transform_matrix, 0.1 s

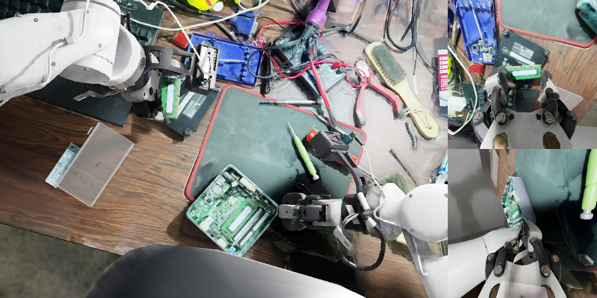R 291 -63 43, -15 82 -56, 28 -51 -81, 0. L 423 168 53, 4 -33 -94, -99 -15 1, 65. Camera 184 5 1008, 18 5 -98, 26 -97 0
right matrix: 0.948 0.282 -0.148 0.291 0.278 -0.507 0.816 -0.063 0.155 -0.815 -0.559 0.043; gripper: 0.000
left matrix: 0.141 -0.989 0.043 0.423 -0.932 -0.148 -0.330 0.168 0.333 0.007 -0.943 0.053; gripper: 0.065

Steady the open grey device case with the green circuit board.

right matrix: 0.950 0.276 -0.149 0.290 0.278 -0.520 0.808 -0.065 0.145 -0.808 -0.571 0.039
left matrix: 0.034 -0.999 0.029 0.397 -0.962 -0.041 -0.269 0.140 0.270 -0.019 -0.963 0.056; gripper: 0.049
